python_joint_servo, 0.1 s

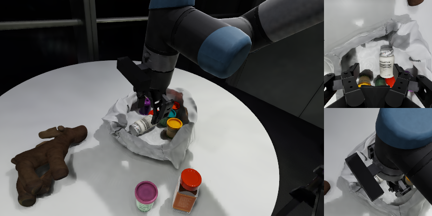R joints -180 -60 103 -141 -92 -85, 636 124 124, 14 -4 -99, 98 -9 15, 62. Camera 342 420 438, 52 -63 -58, -70 -70 13
arm.servo_j([-3.143, -1.042, 1.793, -2.468, -1.605, -1.482])
arm.gripper.move(0.062)

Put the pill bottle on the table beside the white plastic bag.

arm.servo_j([-3.212, -0.937, 1.745, -2.556, -1.560, -1.610])
